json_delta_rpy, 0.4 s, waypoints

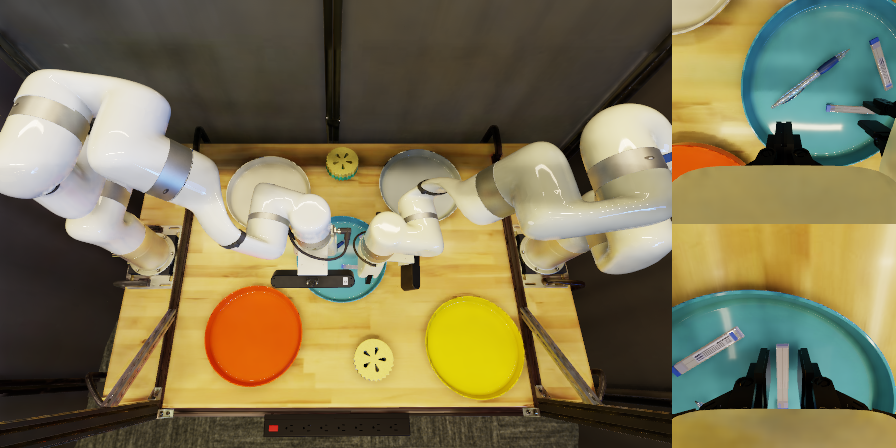R -36 -44 29, 1 9 -100, -100 6 0, 22. L -29 84 110, 3 0 -100, 0 -100 0, 0. Camera -306 39 1015, 37 -1 -93, 0 -100 0

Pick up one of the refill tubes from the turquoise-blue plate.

{"right": {"position": {"x": -0.1, "y": 0.0, "z": -12.8}, "rotation": {"roll": -0.1, "pitch": 0.0, "yaw": 0.1}}, "left": {"position": {"x": 0.1, "y": -0.2, "z": 0.2}}}
